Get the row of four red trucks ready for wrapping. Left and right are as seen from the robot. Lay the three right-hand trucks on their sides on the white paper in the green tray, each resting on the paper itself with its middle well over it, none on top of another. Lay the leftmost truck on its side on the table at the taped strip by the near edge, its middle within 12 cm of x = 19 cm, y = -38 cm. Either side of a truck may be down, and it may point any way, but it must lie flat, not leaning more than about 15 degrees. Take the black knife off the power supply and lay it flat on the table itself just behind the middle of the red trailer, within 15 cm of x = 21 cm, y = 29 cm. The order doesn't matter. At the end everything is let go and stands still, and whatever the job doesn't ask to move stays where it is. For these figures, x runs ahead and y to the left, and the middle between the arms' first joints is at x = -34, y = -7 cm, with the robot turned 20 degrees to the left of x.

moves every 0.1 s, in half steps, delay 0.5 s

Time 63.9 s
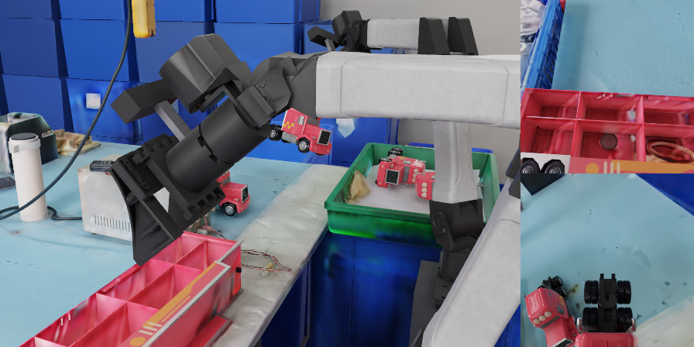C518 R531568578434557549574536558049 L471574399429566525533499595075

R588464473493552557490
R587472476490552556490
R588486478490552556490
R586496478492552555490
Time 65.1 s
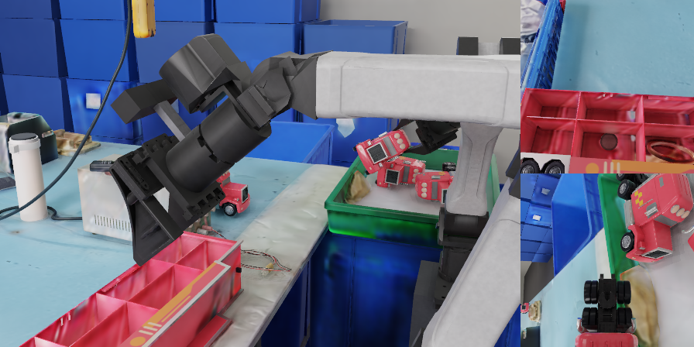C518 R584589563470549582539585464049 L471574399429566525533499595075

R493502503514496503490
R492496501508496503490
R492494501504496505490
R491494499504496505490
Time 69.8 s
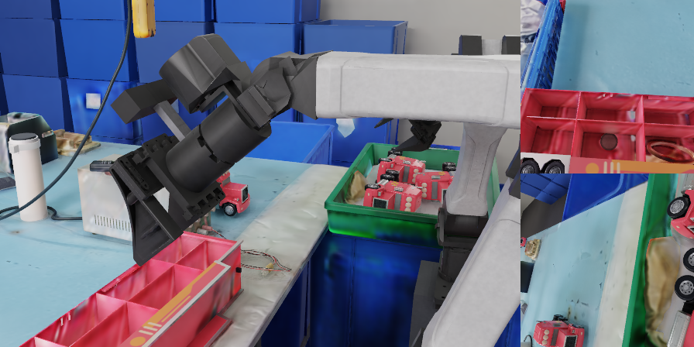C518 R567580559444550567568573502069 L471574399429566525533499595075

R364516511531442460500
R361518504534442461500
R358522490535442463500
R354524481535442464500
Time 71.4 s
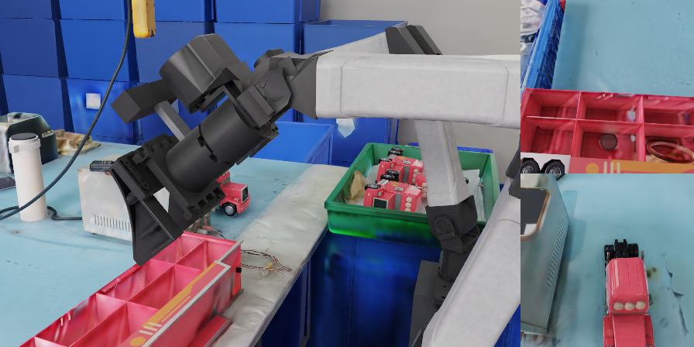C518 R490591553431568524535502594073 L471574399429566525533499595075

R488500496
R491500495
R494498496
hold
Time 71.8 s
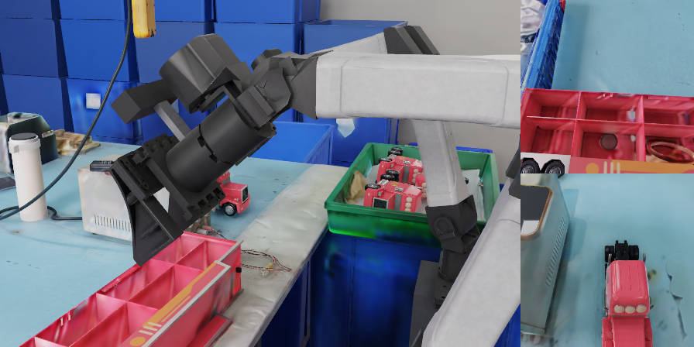C518 R490591553431568525535501594073 L471574399429566525533499595075

hold
hold
R481496518
R464494534
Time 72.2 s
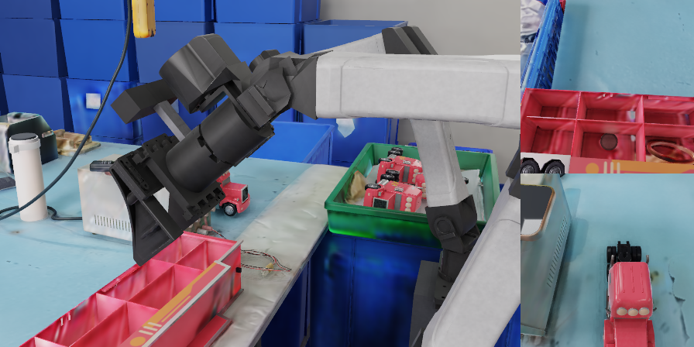C518 R489592552431568524534501594073 L471574399429566525533499595075

R441498552
R435508558
R444526553
R453542545494500496500
R477558524493500494500
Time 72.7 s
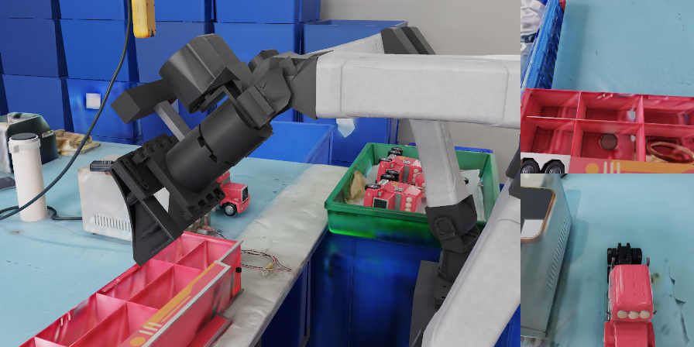C518 R486591555430567525534500594073 L471574399429566525533499595075

R490566513493500494500
R500562506496500495500
R499556507
R499544507
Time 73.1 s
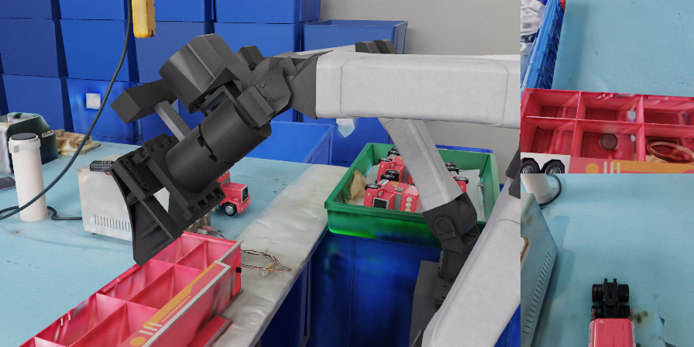C518 R474591566429565526534499594073 L471574399429566525533499595075

R497536508
R499526507
R499522507
R500520504
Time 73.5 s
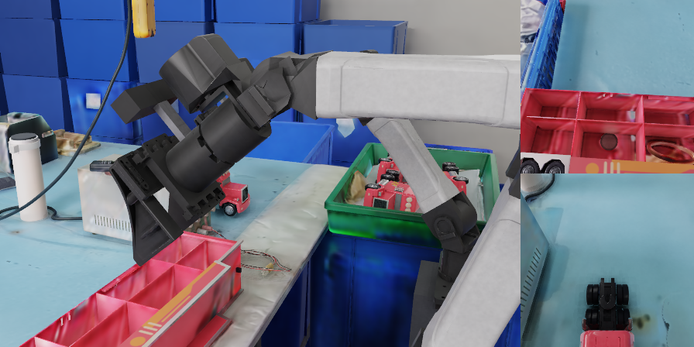C518 R472598567431568525534500594073 L471574399429566525533499595075

R501522504
R501520504
R501512504
R500502504
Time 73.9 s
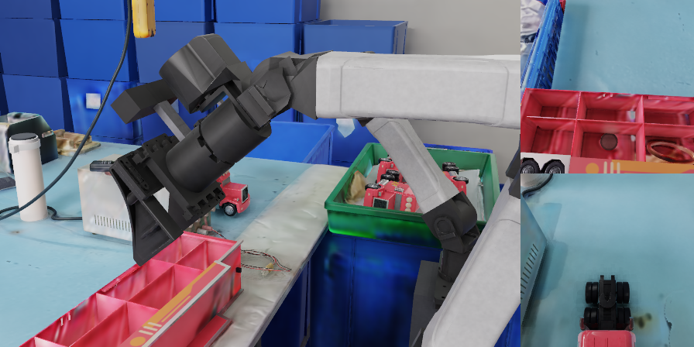C518 R472600567431568525533500594073 L471574399429566525533499595075

R501500504
hold
hold
hold
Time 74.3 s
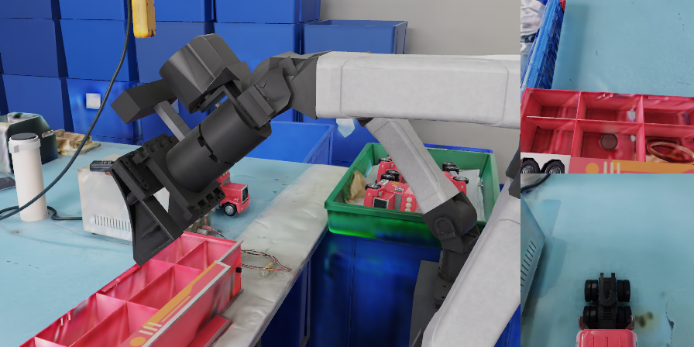C518 R472603567431568524533500594073 L471574399429566525533499595075

R501500497497500499460
R501500497497500499460
R501500497497500499469
R501500497499500498481
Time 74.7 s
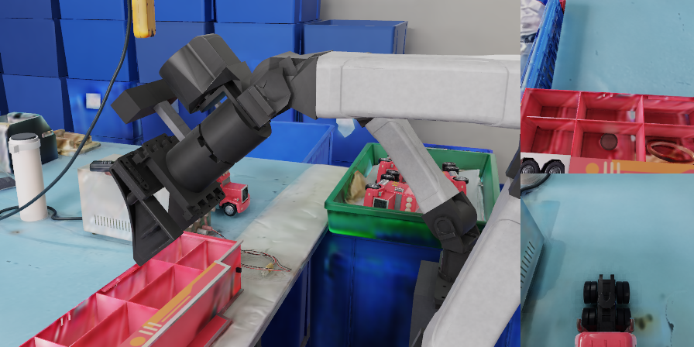C518 R472603568430567525533500594073 L471574399429566525533499595075

R501500497499500498482
R501500497499500498482
R506476498
R507452497497502497490
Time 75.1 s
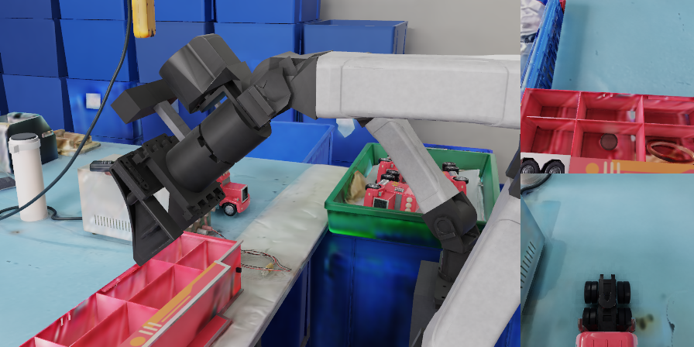C518 R471603567430567524533500594047 L471574399429566525533499595075

R519424493
R523398488
R526396490
R526396490503500507490
R520406496506500509490
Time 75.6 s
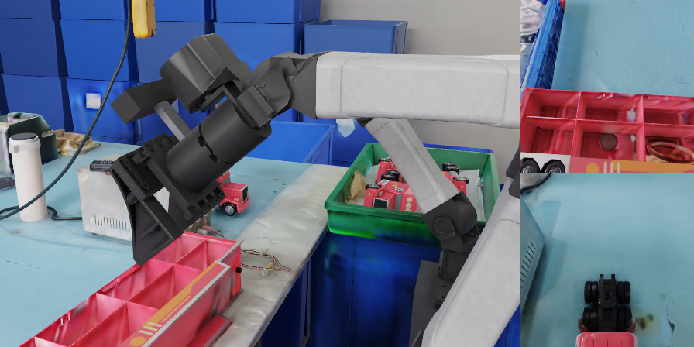C518 R472603567432569524533501594047 L471574399429566525533499595075

R513408499509500512490
R504402505511500517490
R499402507514500518490
R499400507514500518490
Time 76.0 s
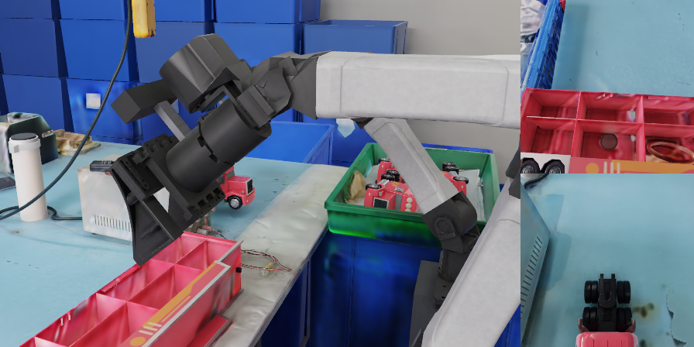C518 R475599565435573521534503594047 L471574399429566525533499595075

R499400507514500518490
R499404507514500518490
R496414506513500516490
R494438502509498512490
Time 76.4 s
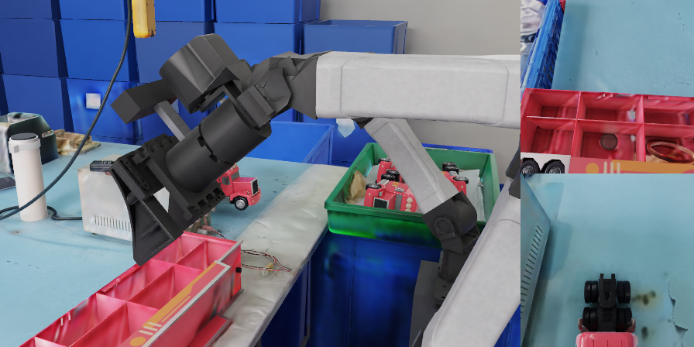C518 R477600564437575520534504594047 L471574399429566525533499595075

R494472500503498507490
R495506498
R499528496495498498490
R499528498
R499528498
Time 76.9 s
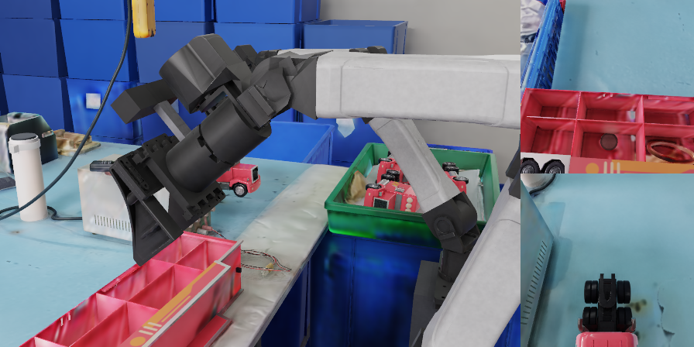C518 R477587566432569525535501594047 L471574399429566525533499595075

R499526498
R500524500
R499518503
R497512503
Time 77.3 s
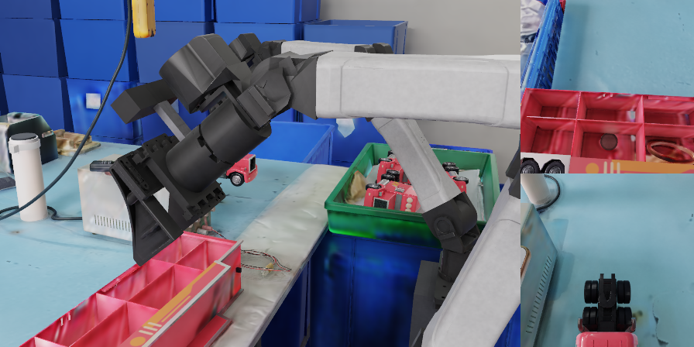C518 R476584565430567525534500594047 L471574399429566525533499595075

R495508504
R495506504
R495506504
R497508503
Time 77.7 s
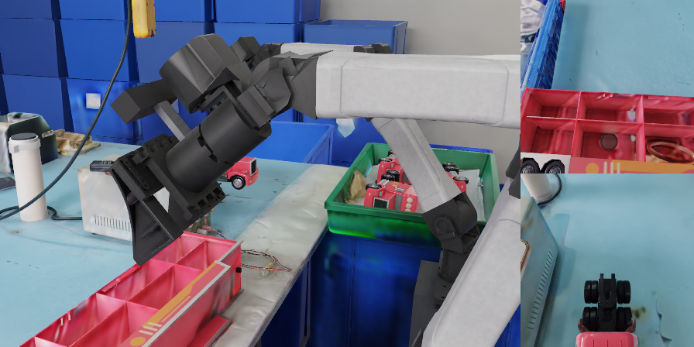C518 R477586565431569523534502594047 L471574399429566525533499595075

R497508503
R498510501
R500510500
R500508500
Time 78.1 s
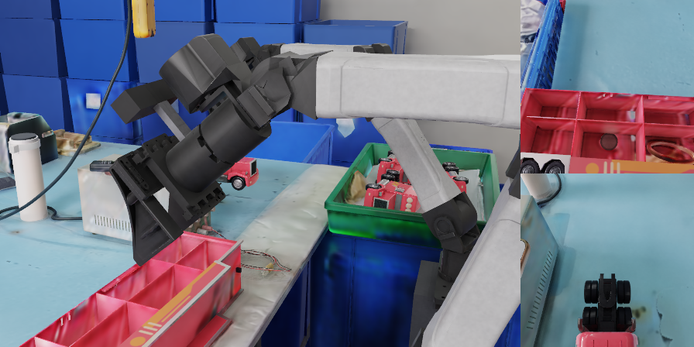C518 R477586565431568524534501594047 L471574399429566525533499595075

R500506500
R500504500
hold
hold
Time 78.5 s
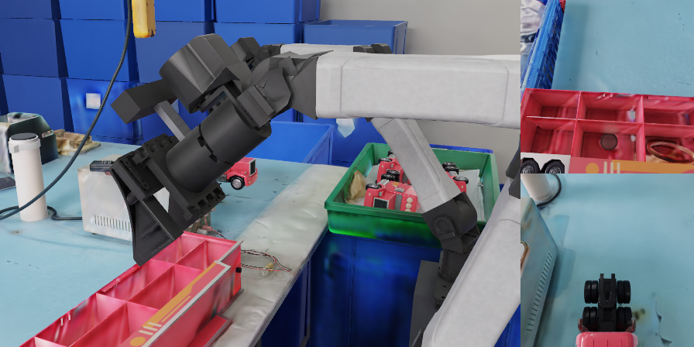C518 R476586565431568524534501594047 L471574399429566525533499595075

hold
hold
R509488501511500496490
R517480504523498493490
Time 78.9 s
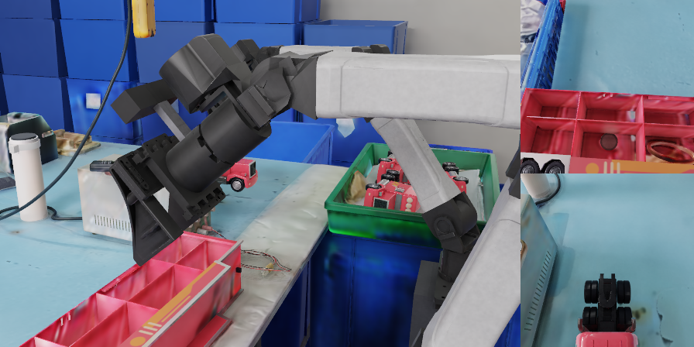C518 R476588565431569523534502594047 L471574399429566525533499595075

R533466506544498487490
R547438509562498484490
R555398513578498486490
R546362518591494491490
R546358525598494493490
R550372529600496490490
R559402528597500485490
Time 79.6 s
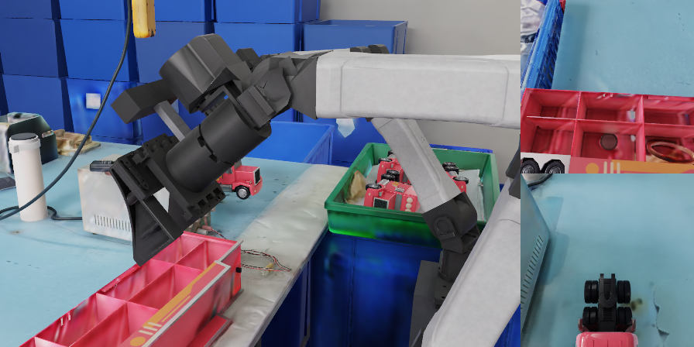C518 R482596566438574527532492594047 L471574399429566525533499595075

R561420528596502481490
R559432524590504483490
R556432521587504487490
R551432519582506491490
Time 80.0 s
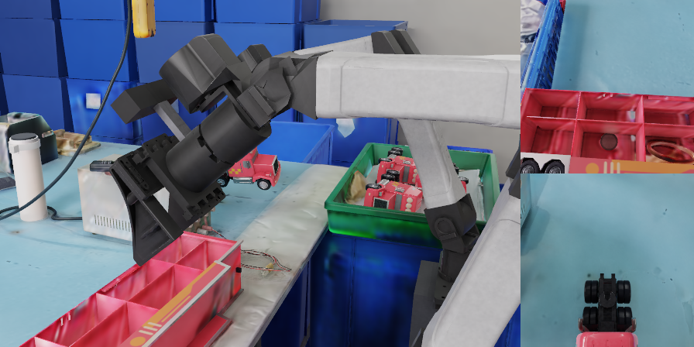C518 R490586565441565548524457587047 L471574399429566525533499595075

R548434513579506494490
R540448508571508500490
R536466505564508503490
R526492505552508505490
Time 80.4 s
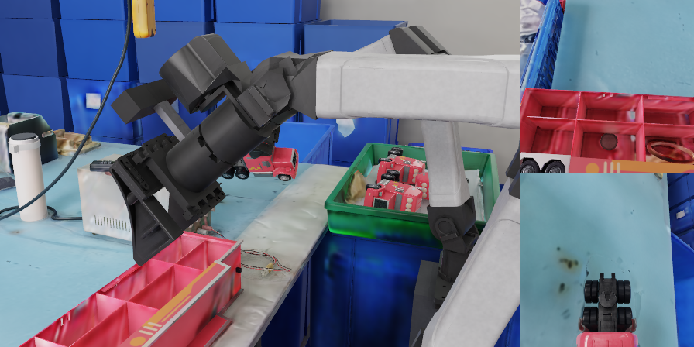C518 R500590566447554566512428568047 L471574399429566525533499595075

R513520506542508507490
R506542504531506507490
R507554497524506506490
R509530494520504507490
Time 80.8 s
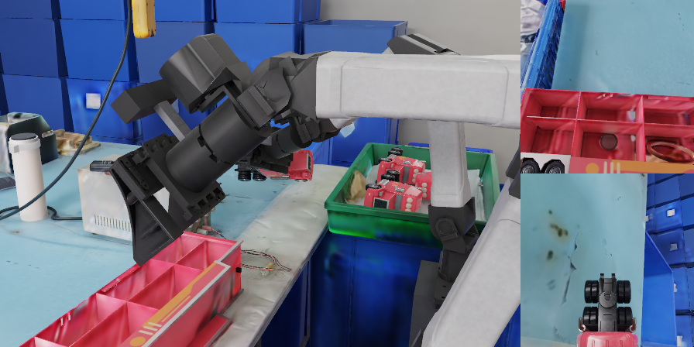C518 R508597566450540577504412548047 L471574399429566525533499595075

R505508496519504510490
R504500494514504503490
R507498495509504501490
R506498493506504498490
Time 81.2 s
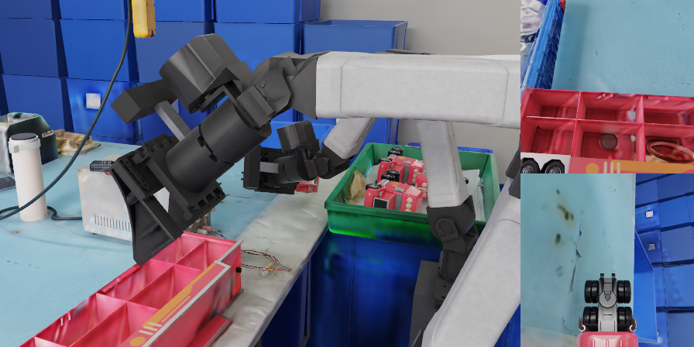C518 R511609566451532581504408539047 L471574399429566525533499595075

R508498493504504499490
R506498493504504499490
R507498495504504499490
R505498496503504497520
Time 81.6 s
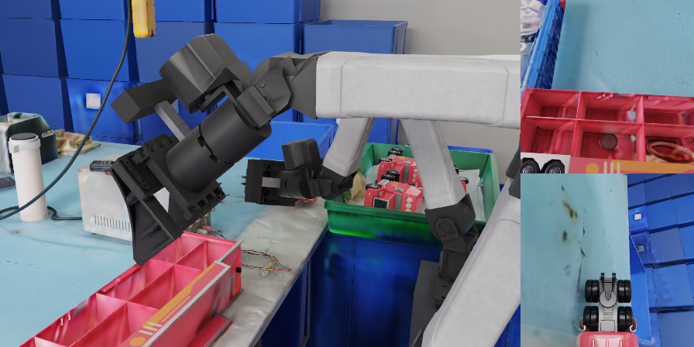C518 R511611567450524583509406533047 L471574399429566525533499595075

R503500497504504499520
R501498497502502499518
R501506497
R501510497
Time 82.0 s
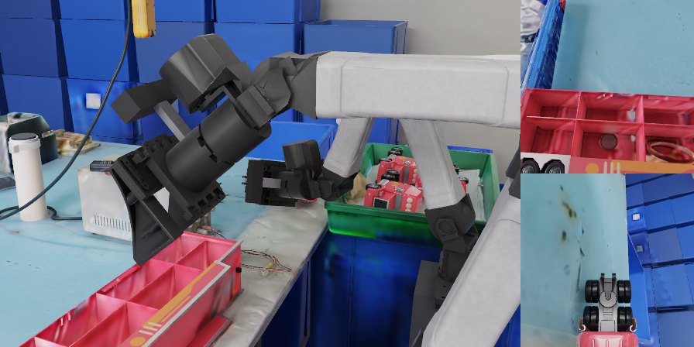C518 R512611566450524583509406532047 L471574399429566525533499595075

R501510497
R501510497
R501510497
R501510497
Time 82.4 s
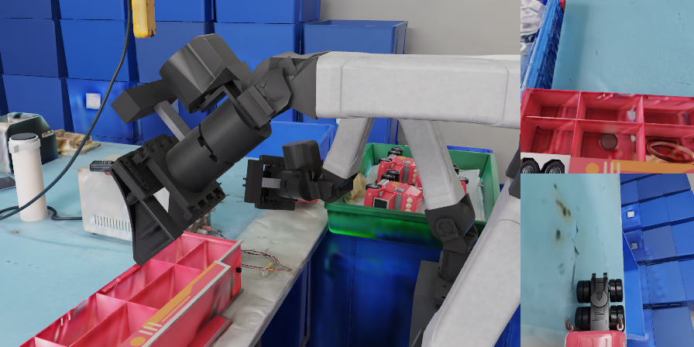C518 R512609566451521585510405529065 L471574399429566525533499595075

R501510497
R501510497
R501510497
R501510497
R501510497
R502508499
R502506499
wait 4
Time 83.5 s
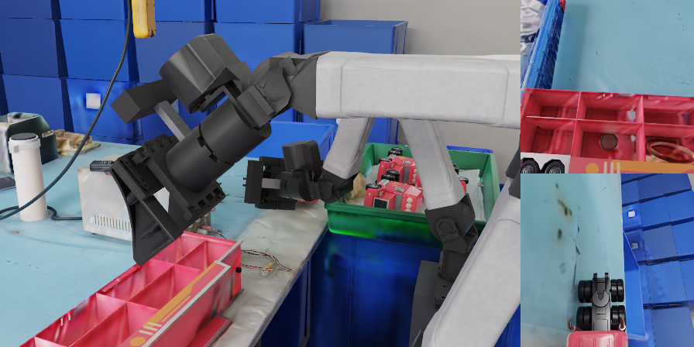C518 R512610566452522585509405530065 L471574399429566525533499595075

hold
R513498478
R525496455
R535482430
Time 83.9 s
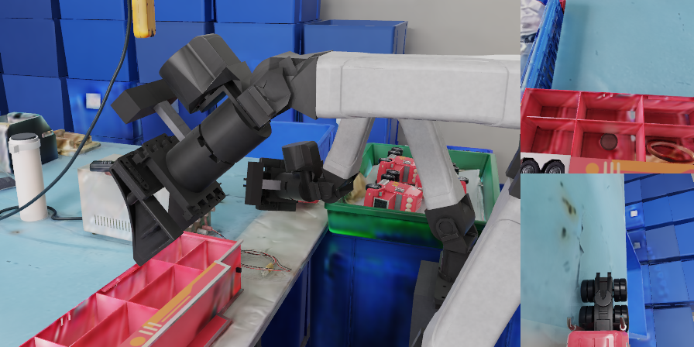C518 R512611566452523584508405531065 L471574399429566525533499595075

R533446422506502510500
R509392451511506517500
R491368478509508518500
R488356492505510513500
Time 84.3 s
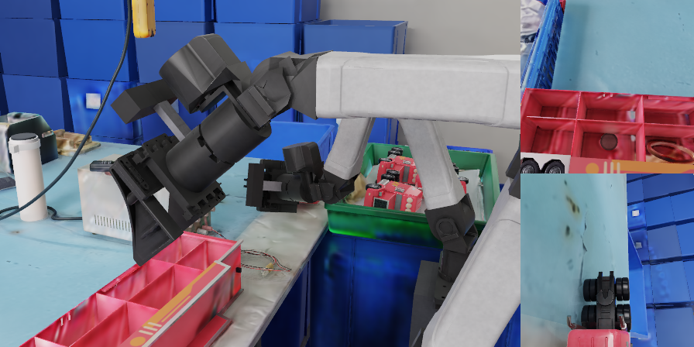C518 R515615563452528583504406534065 L471574399429566525533499595075

R486354493501508508500
R481364484494504507500
R478380478487500505500
R469404471475496503500
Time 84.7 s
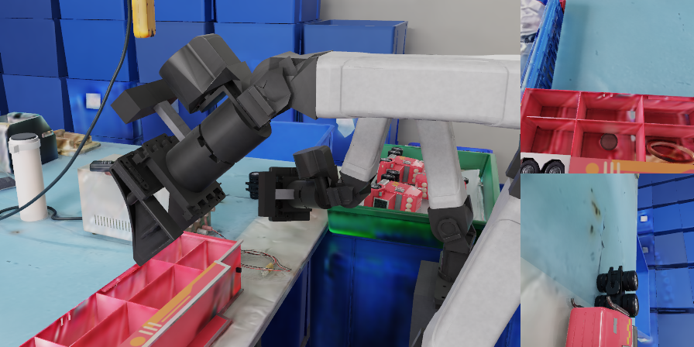C518 R517609552449527582503405532065 L471574399429566525533499595075

R461418466467492504500
R446430457458486508495
R435436446451482511495
R428450432439480516492
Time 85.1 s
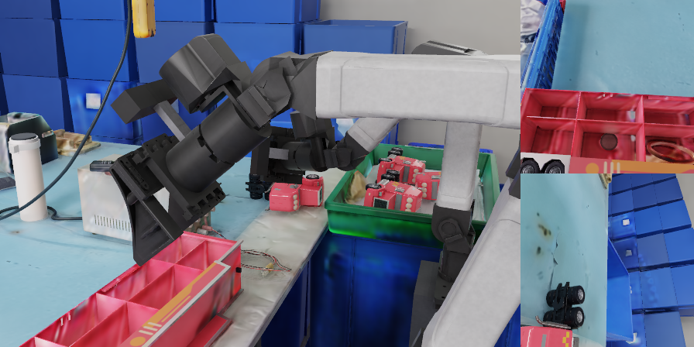C518 R513586551448521583510405530065 L471574399429566525533499595075

R419464422431480517500
R416496413422478514500
R416520404416478510500
R419538399413476509500
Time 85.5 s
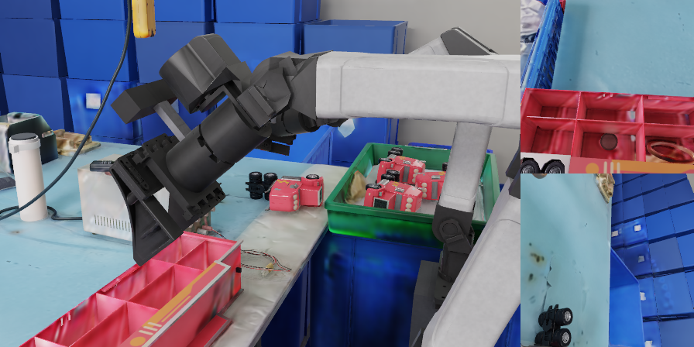C518 R503570547443531576513412545055 L471574399429566525533499595075

R415540396413478513500
R412542397413478515500
R408540399415476519500
R415530407423478518500
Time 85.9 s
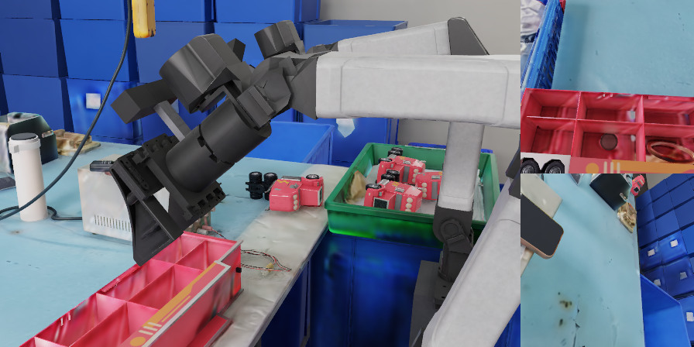C518 R489562538432544559516431570054 L471574399429566525533499595075

R425518416431480517500
R444500434445486513500
R456488449458490513500
R473480465472494511500
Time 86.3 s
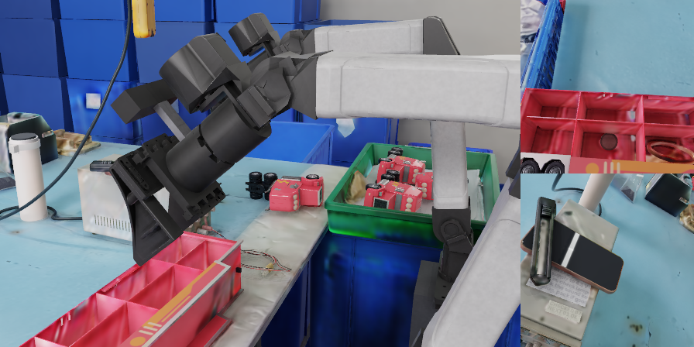C518 R477568528425556535512460591054 L471574399429566525533499595074

R483476479482496509500
R489476489490498506500
R490478496494500507500
R490478497496500506500
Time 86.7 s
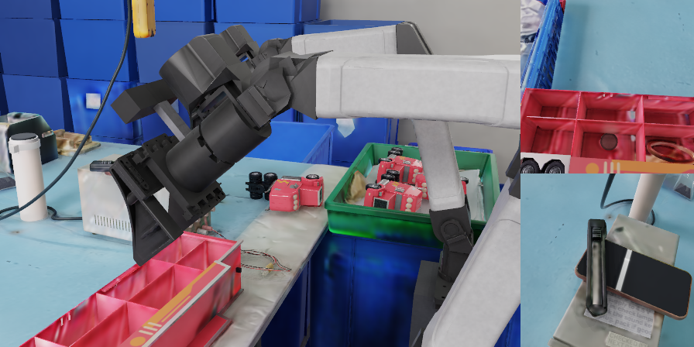C518 R466575516420560509505492600054 L471574399429566525533499595074

R491482499496500506500
R493482499
R496488500
R497494499
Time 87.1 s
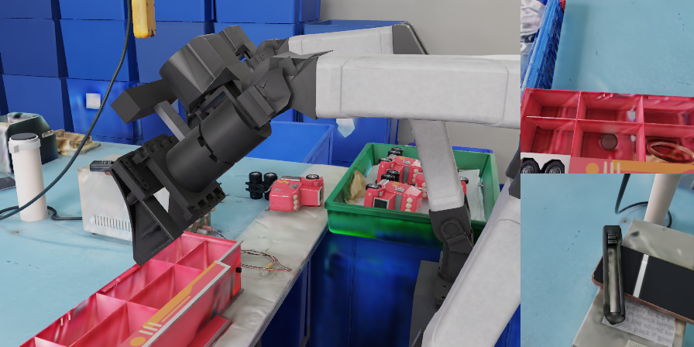C518 R465575514419559504503498600054 L471574399429566525533499595074

hold
hold
hold
R480504504
